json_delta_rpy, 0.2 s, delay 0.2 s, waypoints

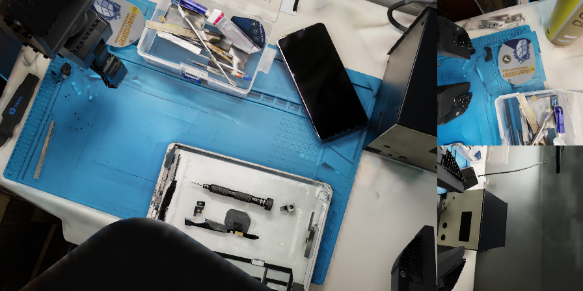R 268 -226 211, 95 14 -27, 15 -99 2, 82. L 346 266 55, 0 5 -100, -24 -97 -5, 38. Camera 154 16 838, 17 6 -98, 31 -95 0

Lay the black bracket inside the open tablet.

{"left": {"position": {"x": 9.9, "y": 15.8, "z": -3.5}, "rotation": {"roll": 0.1, "pitch": -0.3, "yaw": 4.9}, "grip": 0.48}}
